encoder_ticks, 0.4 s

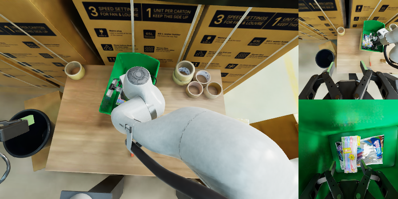R joints 27 30 11 -113 4 149 -40, 502 99 59, 1 17 -99, 96 -26 -3, 82. L joints 6 -63 6 -160 1 126 10, 350 366 400, 49 2 -87, 3 -100 0, 86. Camera 293 -1 796, 31 1 -95, 5 -100 0
2350,2393,2174,762,2095,3745,1590,82,2117,1330,2111,231,2059,3484,2159,86

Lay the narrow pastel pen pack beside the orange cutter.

2371,2434,2158,786,2072,3776,1607,82,2117,1330,2111,231,2059,3484,2159,86
